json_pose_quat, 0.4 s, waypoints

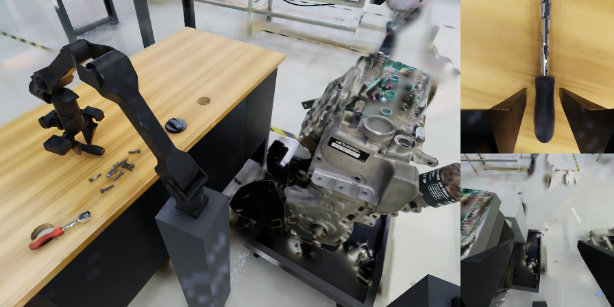R 354 -315 276, 75 -1 -66, -3 -100 -1, 86. L 31 717 18, -4 8 -100, 99 13 -3, 42. Camera -325 40 618, 62 31 -72, 43 -90 -1
{"right": {"position": [0.354, -0.315, 0.276], "rotation": [0.001, -0.911, 0.014, -0.413], "gripper": 0.086}, "left": {"position": [0.031, 0.717, 0.018], "rotation": [0.041, -0.658, -0.752, -0.019], "gripper": 0.042}}

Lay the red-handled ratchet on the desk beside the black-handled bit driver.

{"right": {"rotation": [0.001, -0.910, 0.014, -0.413]}, "left": {"position": [0.032, 0.713, 0.063], "rotation": [0.041, -0.660, -0.750, -0.019], "gripper": 0.041}}
